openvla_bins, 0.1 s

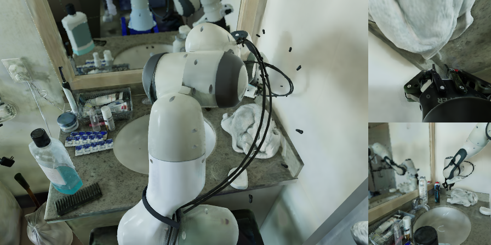R 285 -116 1161, 32 49 81, -81 -30 50, 31. Camera 867, 0 -67 -74

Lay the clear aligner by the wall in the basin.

128 128 128 128 128 128 92
